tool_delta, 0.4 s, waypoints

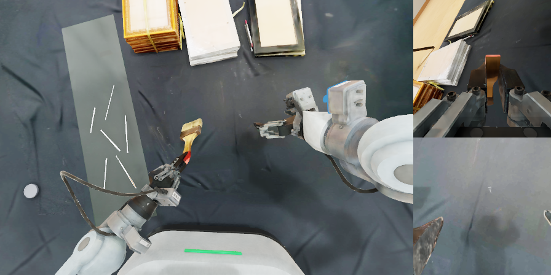R 167 477 112, -27 89 36, 92 12 37, 101. L -77 489 1, 57 36 73, 42 64 -64, 11. Camera 701, -4 99 11, 100 4 0

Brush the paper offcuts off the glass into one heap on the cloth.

R491516490511506493499 L473489461502495483489
